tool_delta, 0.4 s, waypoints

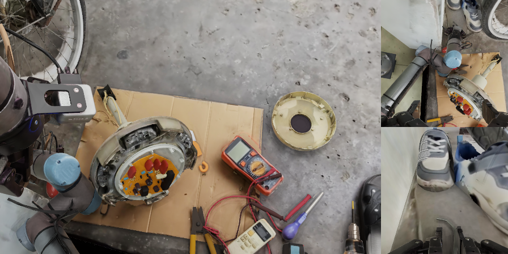R -536 1021 328, -74 61 29, 37 0 93, 22. L -221 502 174, -7 100 5, 23 -4 97, 88. Camera 1035, 0 92 39, 100 0 0

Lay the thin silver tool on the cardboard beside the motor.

R496506491490499508478 L500500500500500500499
